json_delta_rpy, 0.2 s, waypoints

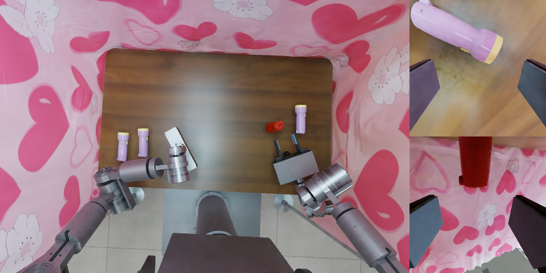R 377 -242 130, 93 37 5, -37 93 0, 62. L 324 138 95, 0 0 -100, 86 51 0, 75. Camera 333 58 1068, 5 0 -100, 5 -100 0

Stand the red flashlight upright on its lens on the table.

{"right": {"position": {"x": 0.2, "y": 0.2, "z": 9.8}, "rotation": {"roll": 0.0, "pitch": -0.1, "yaw": 0.1}, "grip": 0.77}, "left": {"position": {"x": -0.1, "y": 0.1, "z": -0.1}}}
